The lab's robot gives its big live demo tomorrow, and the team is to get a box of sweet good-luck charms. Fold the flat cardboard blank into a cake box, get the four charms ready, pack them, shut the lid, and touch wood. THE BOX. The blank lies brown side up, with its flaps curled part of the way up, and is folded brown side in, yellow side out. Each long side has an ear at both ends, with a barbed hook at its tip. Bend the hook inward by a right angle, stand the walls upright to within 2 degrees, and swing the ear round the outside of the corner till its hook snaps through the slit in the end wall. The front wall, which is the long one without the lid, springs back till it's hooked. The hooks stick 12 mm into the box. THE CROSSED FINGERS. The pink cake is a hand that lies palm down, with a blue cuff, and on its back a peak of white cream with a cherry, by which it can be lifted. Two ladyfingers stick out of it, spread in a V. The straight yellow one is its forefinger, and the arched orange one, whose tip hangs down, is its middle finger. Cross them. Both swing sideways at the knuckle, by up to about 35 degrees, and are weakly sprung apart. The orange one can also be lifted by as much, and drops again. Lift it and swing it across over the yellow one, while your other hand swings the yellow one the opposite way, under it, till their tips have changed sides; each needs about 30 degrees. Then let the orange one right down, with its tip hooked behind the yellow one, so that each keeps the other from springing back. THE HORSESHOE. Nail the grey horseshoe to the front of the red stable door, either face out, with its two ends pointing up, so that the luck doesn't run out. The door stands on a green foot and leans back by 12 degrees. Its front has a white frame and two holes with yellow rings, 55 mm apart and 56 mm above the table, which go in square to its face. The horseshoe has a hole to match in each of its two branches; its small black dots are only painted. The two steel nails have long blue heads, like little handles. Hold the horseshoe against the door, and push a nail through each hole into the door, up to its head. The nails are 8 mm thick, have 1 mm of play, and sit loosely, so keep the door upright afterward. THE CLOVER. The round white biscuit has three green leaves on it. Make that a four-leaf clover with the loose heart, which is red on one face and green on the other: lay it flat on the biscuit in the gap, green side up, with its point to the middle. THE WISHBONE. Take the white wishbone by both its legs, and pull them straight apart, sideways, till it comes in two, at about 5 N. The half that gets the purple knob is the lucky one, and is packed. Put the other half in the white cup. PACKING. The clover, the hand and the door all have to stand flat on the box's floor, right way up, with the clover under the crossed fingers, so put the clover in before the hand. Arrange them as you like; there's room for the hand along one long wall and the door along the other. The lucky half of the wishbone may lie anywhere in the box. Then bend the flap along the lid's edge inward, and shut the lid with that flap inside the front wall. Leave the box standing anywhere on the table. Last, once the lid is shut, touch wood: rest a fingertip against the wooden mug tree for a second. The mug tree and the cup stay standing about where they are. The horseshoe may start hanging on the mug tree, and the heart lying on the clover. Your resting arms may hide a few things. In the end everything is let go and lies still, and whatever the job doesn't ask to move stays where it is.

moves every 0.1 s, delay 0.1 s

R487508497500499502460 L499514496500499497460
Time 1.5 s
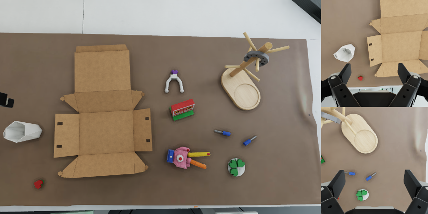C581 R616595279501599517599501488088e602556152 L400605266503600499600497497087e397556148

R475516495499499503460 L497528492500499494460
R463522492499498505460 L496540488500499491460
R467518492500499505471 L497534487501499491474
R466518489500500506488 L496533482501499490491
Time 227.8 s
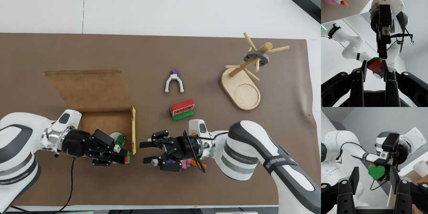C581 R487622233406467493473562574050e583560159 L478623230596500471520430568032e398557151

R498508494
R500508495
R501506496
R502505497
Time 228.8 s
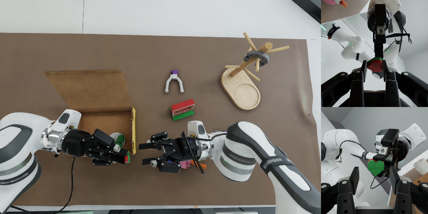C581 R487624232406468493473563573050e583560159 L478623230596500472520430568032e398557151

hold
hold
hold
hold
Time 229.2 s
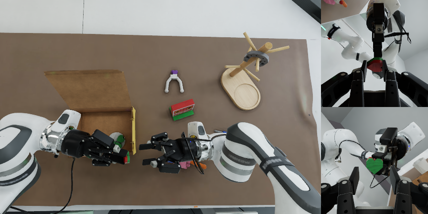C581 R487624232406468493473563573050e583560159 L478622229596500472520430568032e398557150

hold
R493496501
R486494501
R486494501
R483493500
R484492501
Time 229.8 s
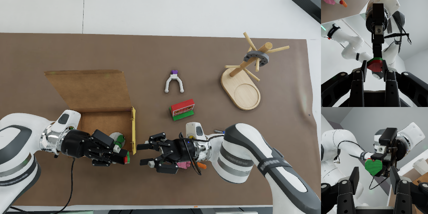C581 R485624231406468494474563573050e582560159 L478623229596500472520430568032e398557150

R484492502
R488493502
R488493502
R488493503
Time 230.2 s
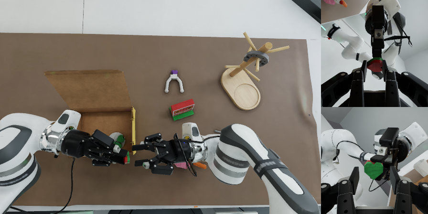C581 R481623231406468494474563573050e581560158 L478623229596500472520429568032e398557150

R487492503
R486492502
R489493502
R492494502
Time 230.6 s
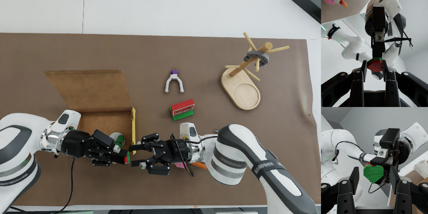C581 R479622231406468494474563573050e581560158 L478622229596500472520429568032e398557150

R494495503
R495496503
R496496503
R497497503
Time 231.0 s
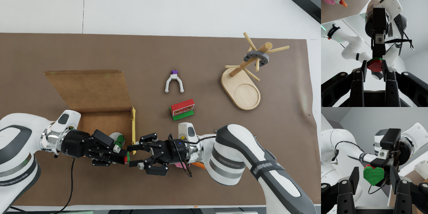C581 R478622231406468494474562574050e581560158 L478622229596500472520429568032e398557150

R498497503
R498497503
R498498502
R499498502
R499498502
R499498502
R499498502
R499498502
R499498502
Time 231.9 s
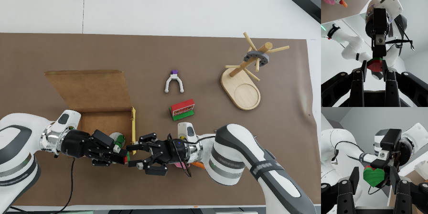C581 R477621231405468494474562574050e581560158 L478622229596500472520429568032e398557150

R500499502
R501499502
R502500502
hold
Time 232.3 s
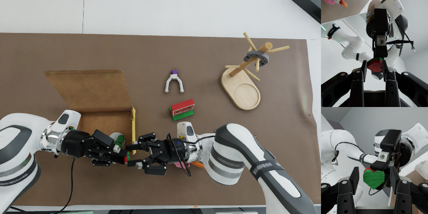C581 R477621231405468494474563573050e581560158 L478622229596500472520429568032e398557150

hold
hold
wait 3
R500501499500500500460
R500501499500500500460
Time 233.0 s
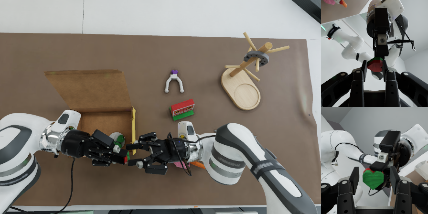C581 R477621232405468494474563573050e581560158 L478622229596500472520429568032e398557150

R500501499500500500460
R500501499500501500467
R500501499500501500469
R500501499500501500469
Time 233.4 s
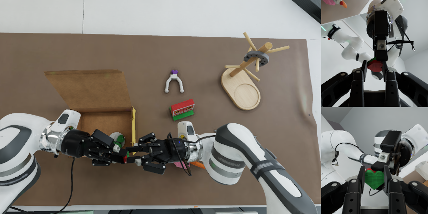C581 R477621232406468494474563573032e581560158 L478623230596500472520429568032e398557150

R500501499500501500469
hold
hold
hold
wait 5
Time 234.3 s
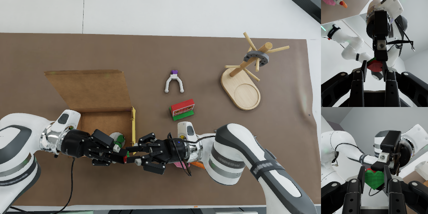C581 R477621232406468495474564573031e581560158 L478623230596500472520429568032e398557150

hold
hold
hold
hold
hold
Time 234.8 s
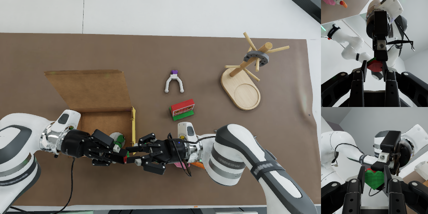C581 R477621232406468495474564573031e581560158 L478623230596500472520429568032e398557150

hold
L500499499500500500523
L500499499500500500523
L500499499500500500523
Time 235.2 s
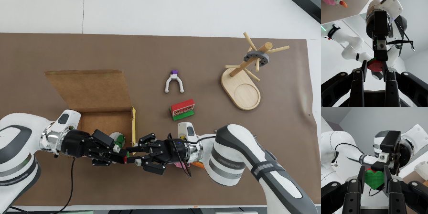C581 R477621232405468495475564573031e581560158 L478623229596500472520429568036e398557150

L500500500500499500515
R501498500 L498501502
R501498500 L498501503
R501498500 L498501503
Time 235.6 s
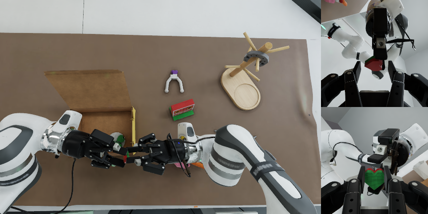C581 R477622232405469495475563573031e581560158 L479622229596499471520429568055e398557150

R501498500 L498501503
R501498500 L498501503
R501498500 L498501503
R501498500 L498501503
R501498500 L498501503
R501498500 L498501503
L498501502
L484501505
L470501508
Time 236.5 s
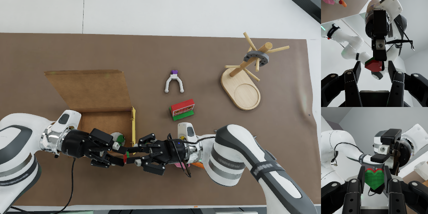C581 R477621231405468495475563573031e581560158 L478622230596500472519429568055e398557150

L471501507
L464502502501502504500
L459505497502505507500
L466504495502505507500
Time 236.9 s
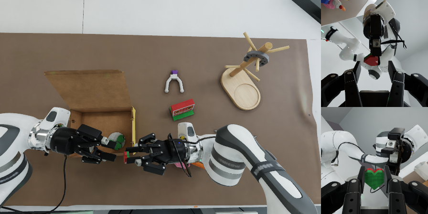C581 R477621232406468495475563573031e581560158 L470622233597500476516429569055e396557150

R505503501499499499490 L462502491504505512500
R510506501499499498490 L459502486505506517500
R512507501 L463500484505506517500
R508511501498500492490 L459498484505504519500
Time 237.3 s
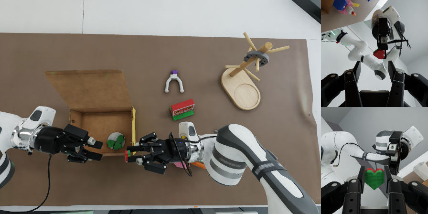C581 R478621233405468496475563574031e581560158 L459624233596509475524428565055e395556148

R503513500497500487490 L456499483504503522500
R500512499497500486490 L461501485503502520500
R495508499497501482490 L458501486504502522500
R492507499497501479490 L455503485504502523500
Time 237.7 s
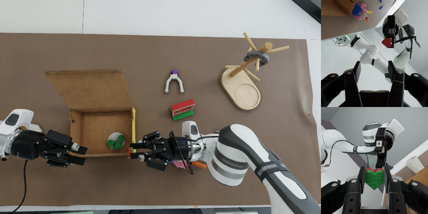C581 R479626234403476499483567572031e583559157 L448624229593525474536429560055e394555141

R491505499497501481490 L460503487503501521500
R490503500497501481490 L457502488504501522500
R490505501497501481490 L453503487504500524500
R491506502498501483490 L458503488503500522500
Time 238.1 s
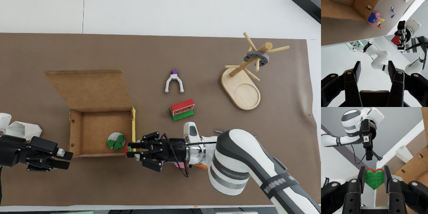C581 R477629235400494502497572570031e587557152 L437625226587543474549433555055e394555133

R490506503498501482490 L455501488504500522500
R490508504498501481490 L452502487504500523500
R491506504498501483490 L457502489504500521500
R490505505498502482490 L454501489504499522500
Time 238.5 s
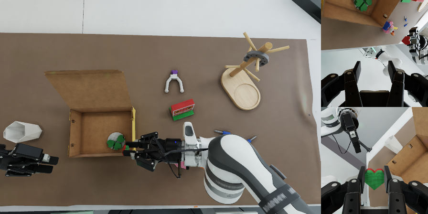C581 R474632235401511503510573567031e588556150 L425627223577559476561440551055e394555127

R490506506498502481490 L451501488504499523500
R492504506498502483490 L455500489504499521500
R491503506498503483490 L453499488504499522500
R491505507498503482490 L450500488505499524500
